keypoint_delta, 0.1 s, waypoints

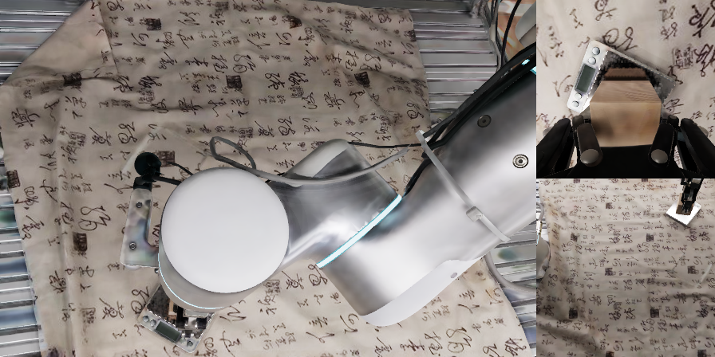R 47 757 96, 0 100 1, 4 -1 100, 61. Camera 812, 21 91 37, 97 -23 0

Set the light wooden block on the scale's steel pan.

R500508501501500538499500458
